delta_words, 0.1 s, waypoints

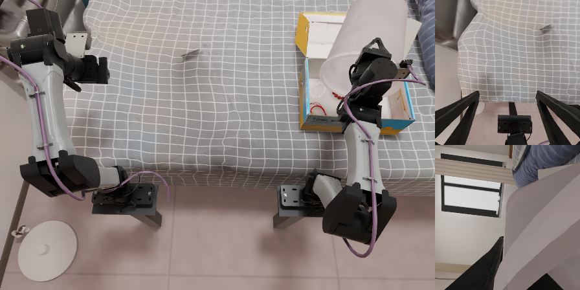R 425 590 546, 39 -1 92, 9 100 -3, 10. L -355 643 486, 0 89 46, 100 0 1, 90. Camera 1470, 0 92 39, 100 0 0

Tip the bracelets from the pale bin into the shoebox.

R left 6 up 29 near 18 tipaway 14 ccw 2 tipright 2 close 10 L right 0
